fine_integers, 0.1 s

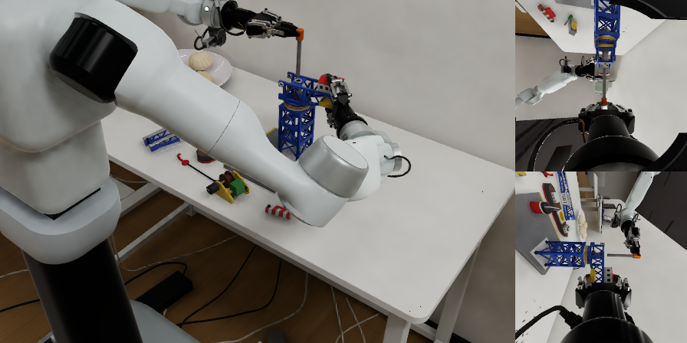R 634 -188 218, 65 76 1, -1 0 100, 66. L 614 -110 344, 15 -99 -1, 99 15 0, 17. Camera -436 -816 919, 62 49 -61, 62 -79 0
63398,-18835,21839,6609,18047,18116,6608,61414,-10972,34440,11086,12786,-10934,1689

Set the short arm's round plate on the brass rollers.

63401,-18827,21840,6616,18065,18099,2562,61523,-11009,33746,11060,12706,-10925,0
